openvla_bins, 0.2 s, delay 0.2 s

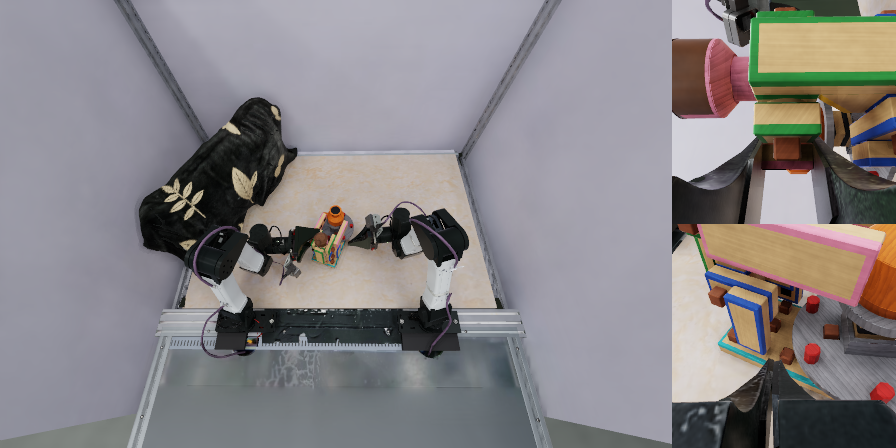R 55 69 992, -99 12 1, -10 -87 48, 1. L -67 37 934, 100 -4 0, 2 48 88, 31. Camera 979, -2 -48 -88

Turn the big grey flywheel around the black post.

123 125 130 127 134 134 6 128 128 128 128 128 128 0
